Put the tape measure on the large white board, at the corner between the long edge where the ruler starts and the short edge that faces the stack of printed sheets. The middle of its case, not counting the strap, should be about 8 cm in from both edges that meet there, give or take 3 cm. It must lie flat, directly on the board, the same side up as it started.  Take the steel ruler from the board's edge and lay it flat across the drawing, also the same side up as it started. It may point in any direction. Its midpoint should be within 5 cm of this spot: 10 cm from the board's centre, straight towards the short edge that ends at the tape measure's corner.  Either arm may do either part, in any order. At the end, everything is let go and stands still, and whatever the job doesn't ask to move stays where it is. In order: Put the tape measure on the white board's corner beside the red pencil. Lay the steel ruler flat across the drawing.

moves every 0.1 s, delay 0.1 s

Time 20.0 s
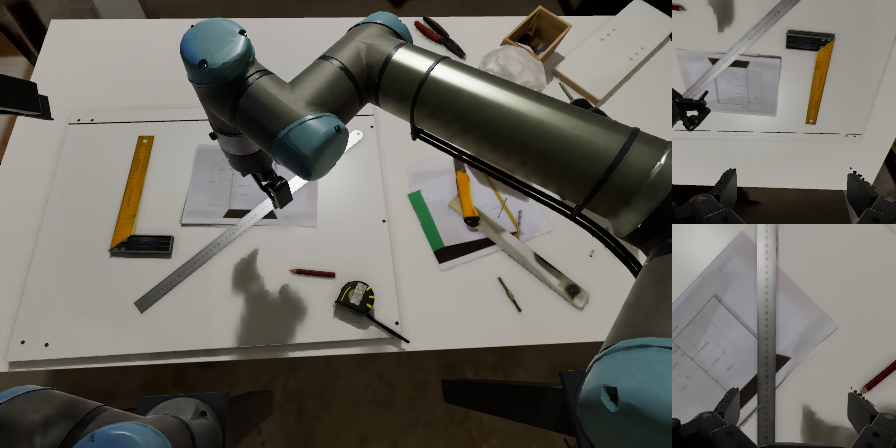C568 R469656324500600500570500428087 L414585310498586552400502493088

done
